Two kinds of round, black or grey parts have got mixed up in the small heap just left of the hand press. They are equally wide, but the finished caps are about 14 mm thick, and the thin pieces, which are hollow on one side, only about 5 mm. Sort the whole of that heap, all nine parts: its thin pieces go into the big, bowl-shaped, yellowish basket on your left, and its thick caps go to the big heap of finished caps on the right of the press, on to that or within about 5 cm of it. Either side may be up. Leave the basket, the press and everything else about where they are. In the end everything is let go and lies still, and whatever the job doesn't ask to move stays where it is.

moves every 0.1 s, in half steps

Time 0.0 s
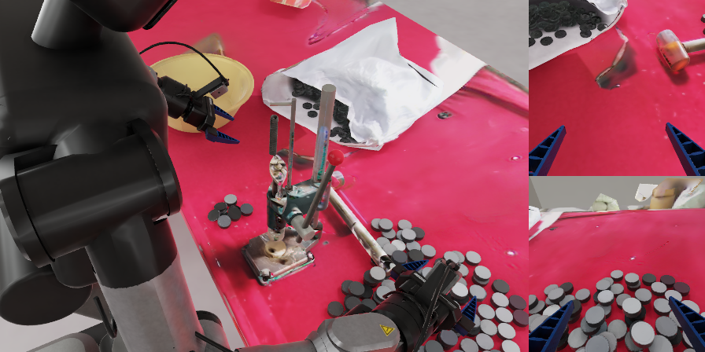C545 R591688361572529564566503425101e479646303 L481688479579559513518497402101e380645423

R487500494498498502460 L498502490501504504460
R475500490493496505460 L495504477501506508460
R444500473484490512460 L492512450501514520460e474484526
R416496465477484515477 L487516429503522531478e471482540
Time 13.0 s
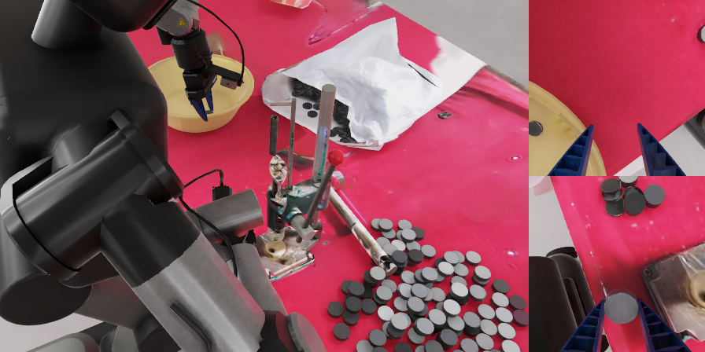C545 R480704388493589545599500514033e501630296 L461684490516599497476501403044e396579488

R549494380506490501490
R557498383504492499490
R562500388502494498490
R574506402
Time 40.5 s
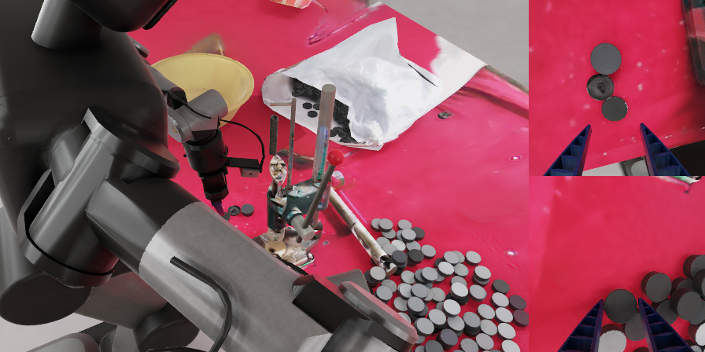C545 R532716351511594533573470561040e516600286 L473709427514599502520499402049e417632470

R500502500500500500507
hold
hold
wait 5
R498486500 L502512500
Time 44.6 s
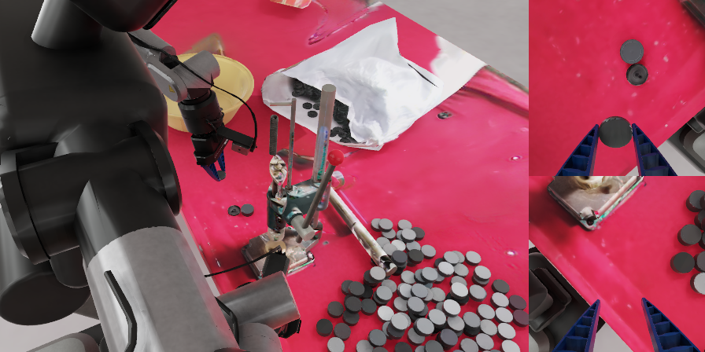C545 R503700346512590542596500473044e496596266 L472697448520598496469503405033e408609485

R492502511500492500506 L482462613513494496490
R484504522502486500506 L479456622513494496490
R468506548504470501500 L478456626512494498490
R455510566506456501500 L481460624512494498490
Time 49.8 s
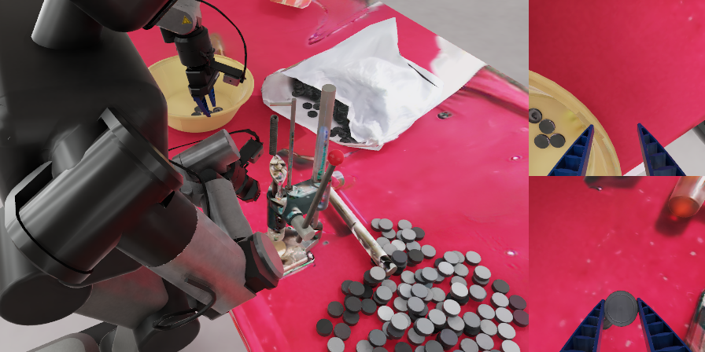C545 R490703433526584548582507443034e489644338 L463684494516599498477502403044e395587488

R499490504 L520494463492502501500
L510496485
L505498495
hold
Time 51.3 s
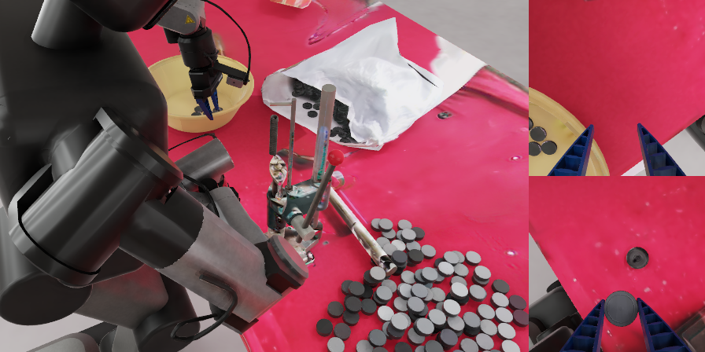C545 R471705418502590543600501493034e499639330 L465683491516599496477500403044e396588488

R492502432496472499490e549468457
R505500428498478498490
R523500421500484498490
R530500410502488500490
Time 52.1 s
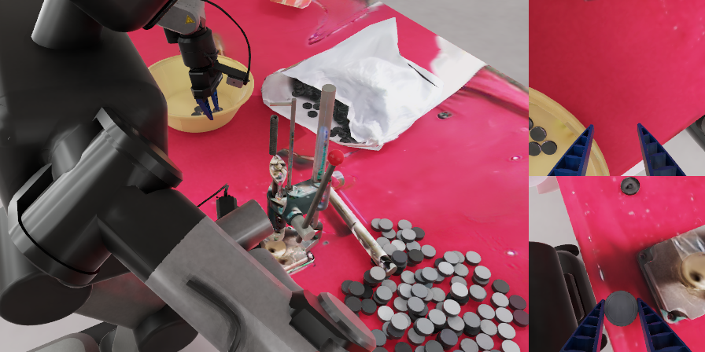C545 R483703381492588547599500517034e512617293 L465683491516599496477500403044e396588488

R558502388502492500490e486408397
R563502392502496500490
R575508408500498498490 L504506490500500500506
R577512423500498500490 L505510479502500500506
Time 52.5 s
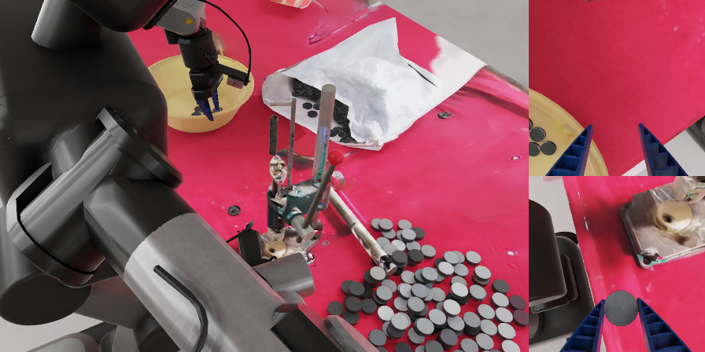C545 R495703362488586549598501522034e511599280 L465684490516599496477500403048e396590488

R581510458504498501490 L512522449500504500500
R588510479508496499490 L517532428
R585506511513496496490 L523544402500506502500
R569504511505498491490e540472555 L514528435
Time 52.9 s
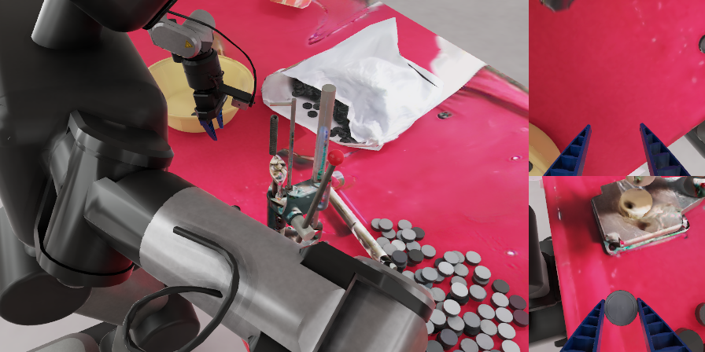C545 R510705360487583555597500523034e519590287 L469691476515599496475500403049e399597488

R534500505501498492490 L506508473
R509502497 L499500504
R501504496e503498505
R503502496
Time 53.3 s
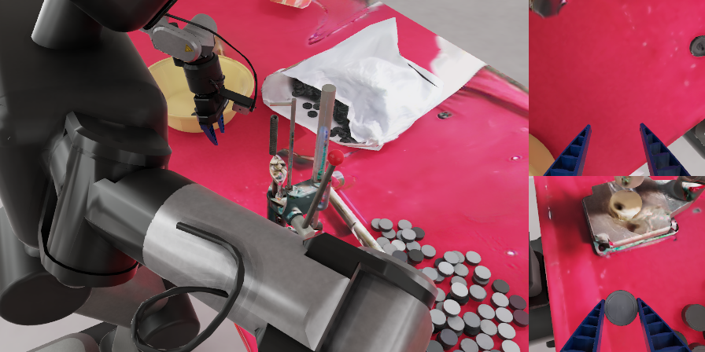C545 R512705360488583555597498523034e520589288 L469691474515599496474500403049e400598488

R503502496e505496507
hold
hold
hold
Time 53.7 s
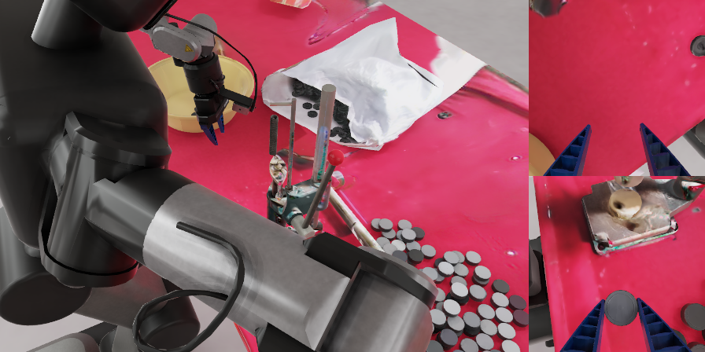C545 R512705360489583555597498524034e520589288 L469691474515599496474500403049e400598488

hold
hold
hold
hold
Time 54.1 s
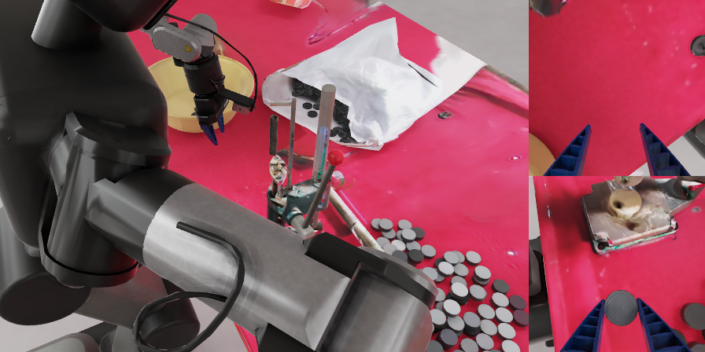C545 R512705360489583555597498524034e520589289 L469691474515599496474500403049e400599488

R511500506502502502490
R520500511506504503490
R548500528514510502490 L504506486
R567502537519514505490 L508512473
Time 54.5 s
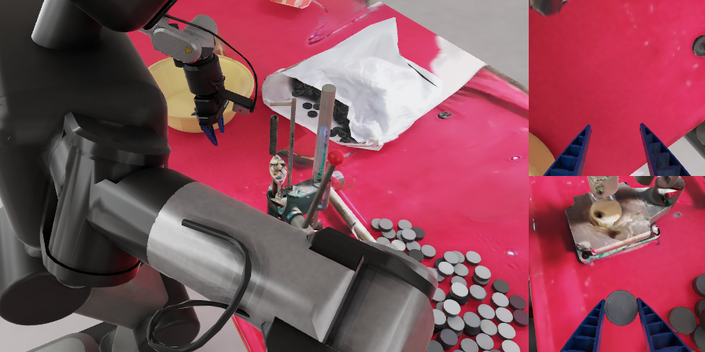C545 R519705364491578562599499516034e521591291 L469692473515599497474501403049e401601487

R581508539522516503490 L516526434498504500500
R585512542524520504490 L522538408498506502500
R562522532517516505490 L529548379498508502500
R539530522510510502490 L535552370498506500500
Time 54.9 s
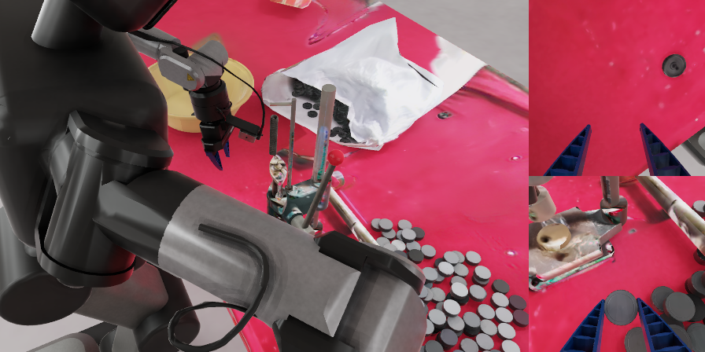C545 R534708371497569573600500504034e522599296 L474701455514599497472501404049e409613483

R516542513506504501490e487556506 L530550373498508502500
R503550505e481558503 L526544389498508502500
R498542500 L520530424
R498528502 L511518453e538508488
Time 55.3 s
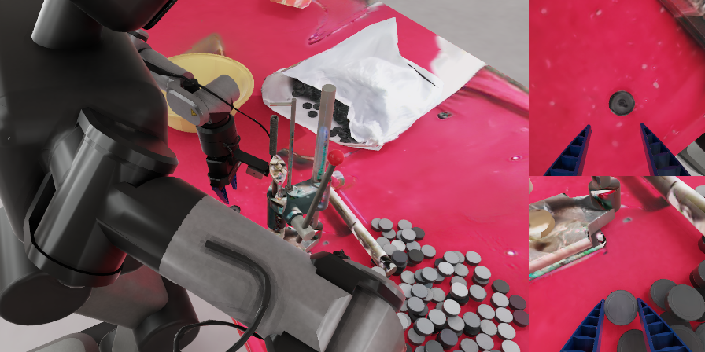C545 R535716372498567574600500503034e519608298 L478709435513599495469499405049e418626475

R499512504500500500514 L505508481e526494502
R499504504500500500511 L503500494
R500502500498500500507
hold
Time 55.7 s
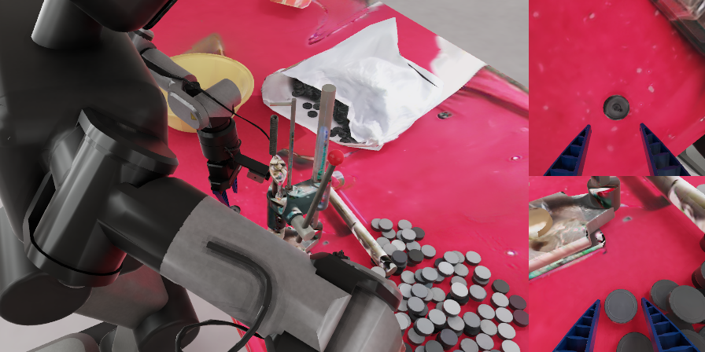C545 R535717372498567574600500503043e519609298 L479709434513599495468500405049e421625476

Re495504493
Re495506493
hold
hold
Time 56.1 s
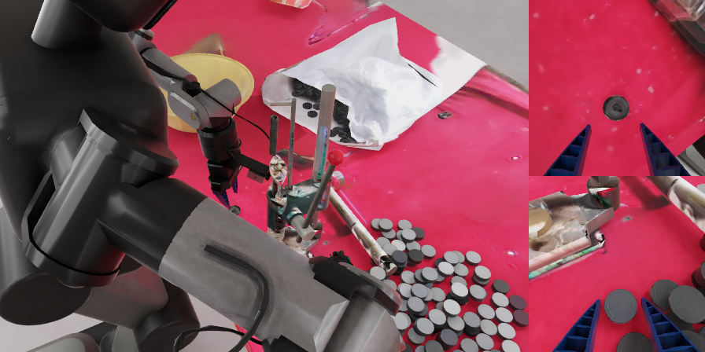C545 R535717372498567574600500503043e519609298 L479709434513599495468500405049e421625476

hold
hold
hold
hold
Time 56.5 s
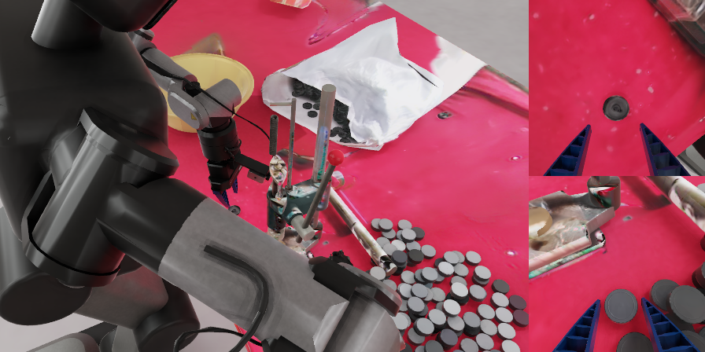C545 R535717372498568574600500503043e519609297 L479709434513599495468500405049e421625476

hold
R498490500 L502514498
R498478500 L505526497
R494456499500502500500 L505540497502502502500
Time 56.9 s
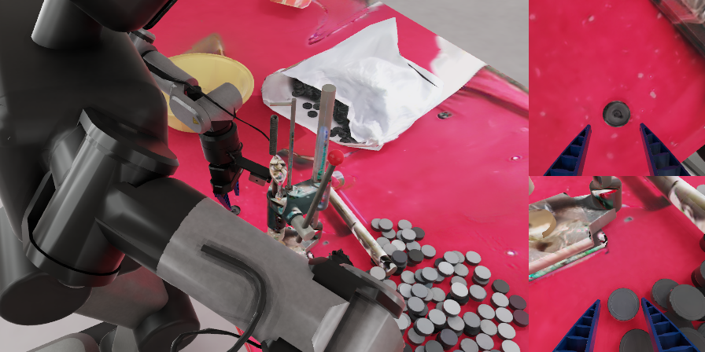C545 R534714371498568573600500503043e519606295 L480713434513599495468500405049e422626475

R489442494498504500500 L503550494e518512487
R476446486494506501500 L503538496e515506492
R465458478490510502500 L502522500
R446470469486514502500e462476433 L504512501502500498495
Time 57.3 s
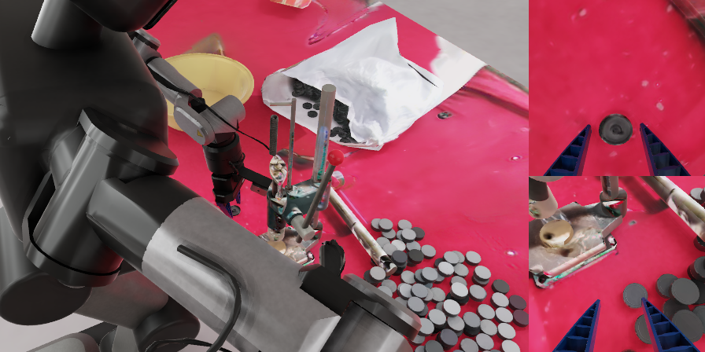C545 R529706367502574568600501496043e516598285 L481719433513599496468500405049e424628473

R432478459481516503500 L500508498500500500495
R413480446477520505500 L498506498500500500474
R401480436473524506500 L498504500500500500477
R406480441477524506500 L498502498500500500488e509492505
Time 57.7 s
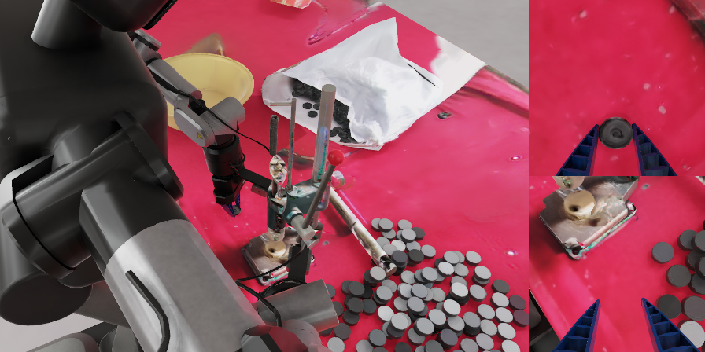C545 R512702355510585552598501481043e503597271 L481720433513599496468501405033e424628473

R419484451479518505500 L498500498500500502489e509490505
R444490469485512504500 L496486499500502502489
R464492484493506503500 L498470500500502500489
R487496494e481506489 L499448506
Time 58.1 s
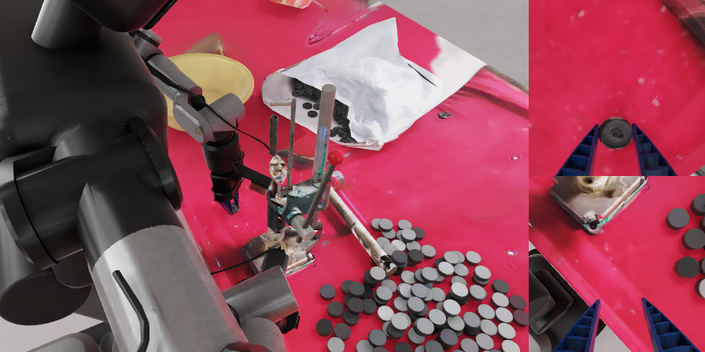C545 R502700348511590542596500473043e498597267 L480716433512599496468500405033e424625475

R496498499e483508491 L500430512499500496490
R499498504 L490430535499498492490
R499498504 L478438551497498491490e454430549
R499498504 L477460545497498493490e458438538
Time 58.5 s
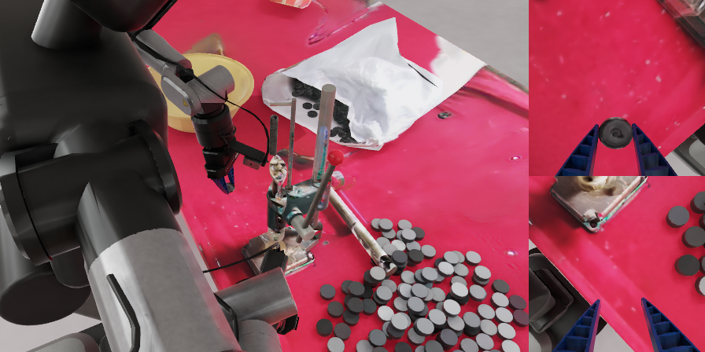C545 R502700348511590542596500473043e496598266 L477703440517598494468500405033e418616482

R499498504 L485474534499500494490
R501498504 L492486515
L495496505
hold
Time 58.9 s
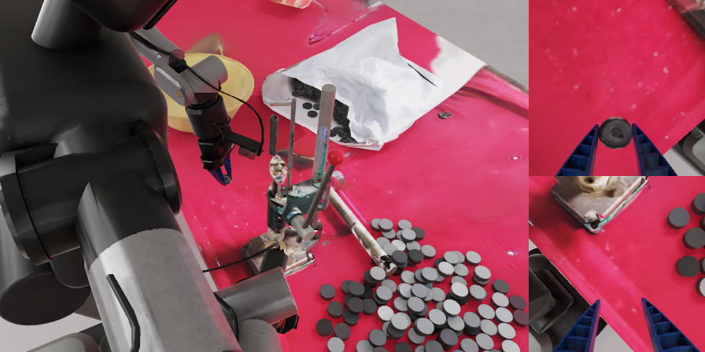C545 R502700348511590543596501473043e496598266 L476700443519598494468501405033e414610485

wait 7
L498494512
L494490525502498500490
L489478559509498497490
L479468580510498498490
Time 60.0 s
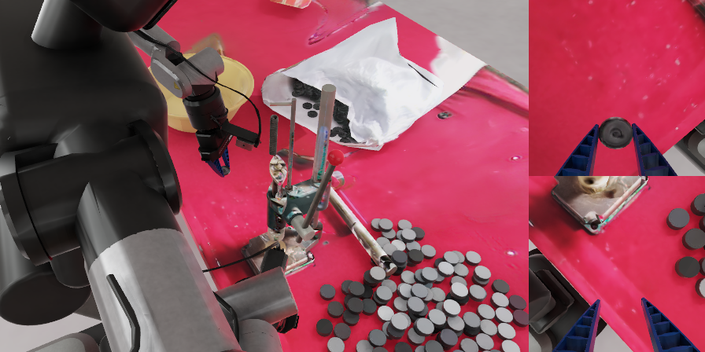C545 R502700348511590543596501473043e496598266 L474697451520598497469504405033e410604487

L471462605512496498490
L469456619513494496490
L466456624513494496490
L467458620514494498490
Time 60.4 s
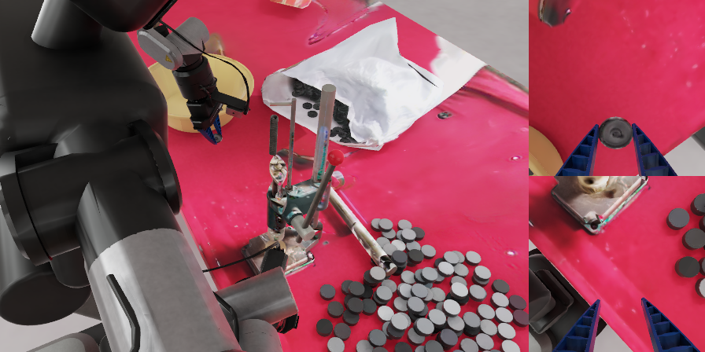C545 R502700348511590543596501473043e496598266 L467688474523597506472512405033e400587489

L471466619514494498490e460440494
L476474618512496498490e467452491
L476484618510494498490
L479490620510494498490
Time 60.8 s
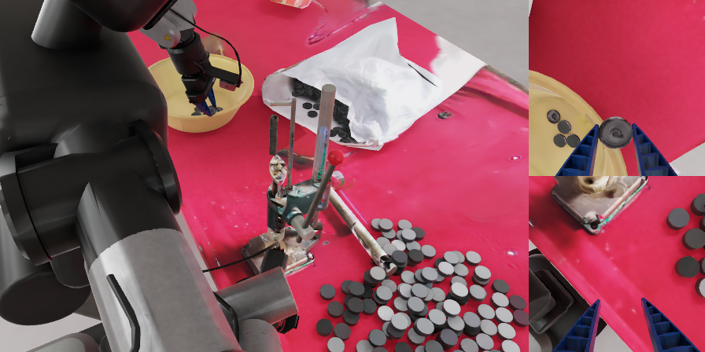C545 R502700348511590543596501473043e496598266 L463683498524596515475521405033e395578488

L481500624510494498490
L482508629510494498490
L482516615508494499490
L487518597506494499490
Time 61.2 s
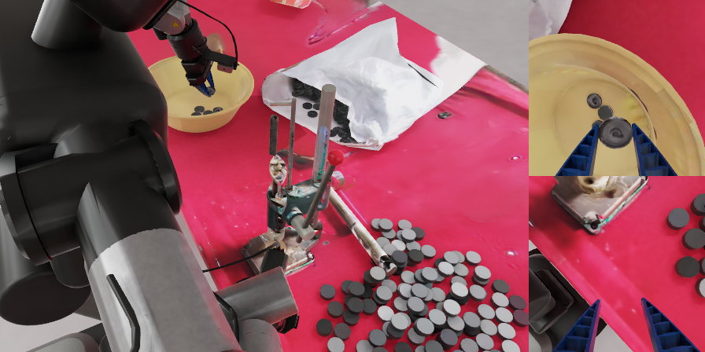C545 R502700348511590543596501473043e496598266 L460685523525594522478527406033e395580488

L489526581506496499490
L492530576506498499490
L492542564
L493548560504496499490e516568499
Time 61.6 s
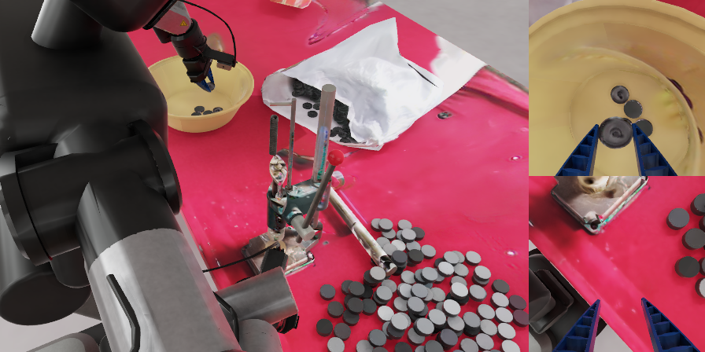C545 R502700348511590543596501473043e496598266 L458692538526593526479531407033e398589488

L494560550e519574495
L489568543
L493574533
L498574528
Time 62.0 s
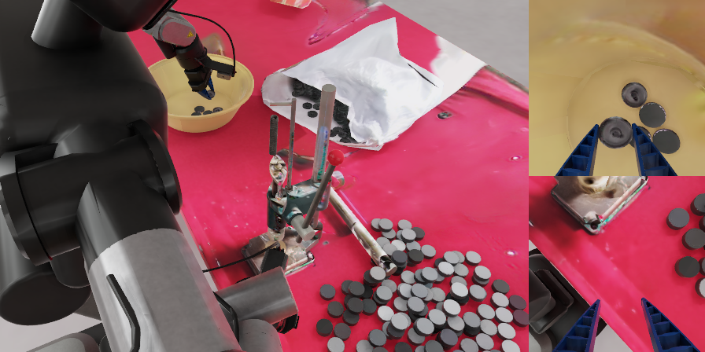C545 R502700348511590543596501473043e496598266 L456706547525593527480532407033e403604487

L500558516
L500538510
L503516507502498498514
L502504502500498498512
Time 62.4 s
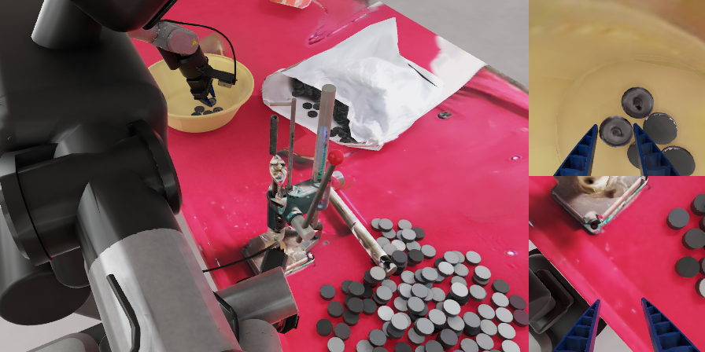C545 R502700348511590543596501473043e496598266 L457713549526593527481533407040e408611484

L498502500500500500508
L496502499
L498502498
L496502499
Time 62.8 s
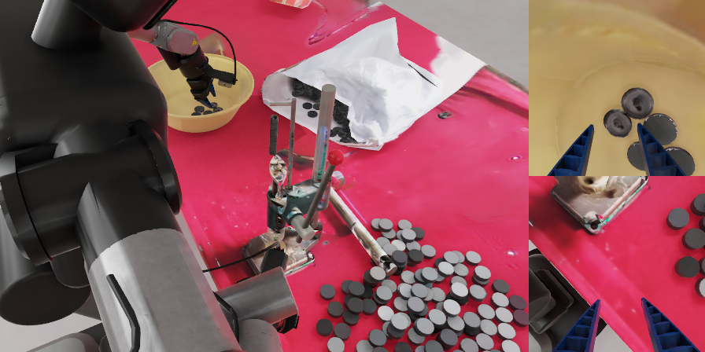C545 R502700348511590543596501473043e496598266 L457713548526593527481533407044e408611484

L496502499
hold
hold
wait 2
L501486496
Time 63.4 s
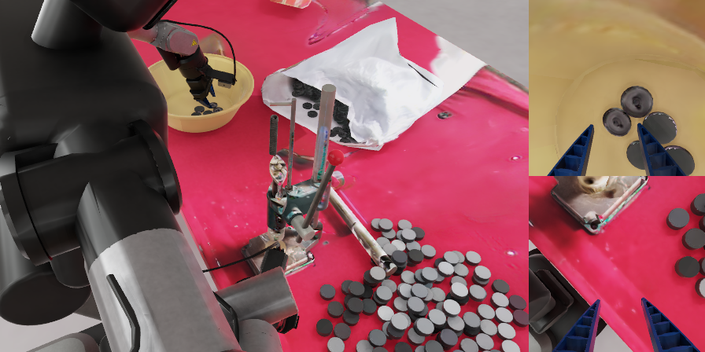C545 R502700348511590543596501473043e496598266 L456713548526593527481532407044e407610485

L503474492
L504446485
L506426475
L505420468498504502500
